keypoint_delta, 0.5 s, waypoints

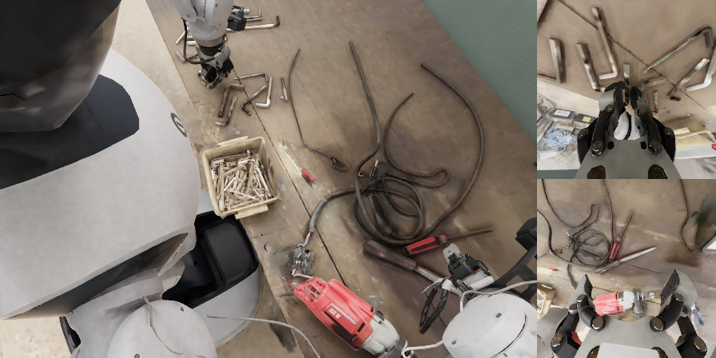R 334 555 30, 44 82 36, 65 -1 -76, 120. L -124 747 538, 0 100 0, 87 0 -48, 8. Camera 775, 0 94 33, 100 0 0

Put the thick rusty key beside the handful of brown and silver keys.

L501511499493501504507501496
